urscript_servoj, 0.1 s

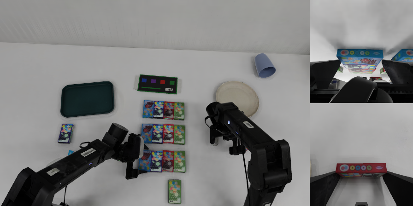R joints 14 114 80 -72 43 -64, 331 -346 24, -6 -70 -72, -100 9 -1, 81. L joints -29 89 44 -18 38 53, 232 53 17, 0 -71 -70, 100 0 0, 87. Camera 18 18 883, 48 1 -88, 4 -100 1
servoj([0.2384, 1.9900, 1.4014, -1.2482, 0.7423, -1.1190]) # right
rq_move(21) # right
servoj([-0.5025, 1.5495, 0.7636, -0.3083, 0.6627, 0.9195]) # left
rq_move(4) # left

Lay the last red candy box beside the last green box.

servoj([0.2429, 1.9965, 1.4134, -1.2666, 0.7445, -1.1113]) # right
rq_move(43) # right
servoj([-0.5027, 1.5239, 0.7941, -0.3700, 0.6495, 0.9279]) # left
rq_move(0) # left
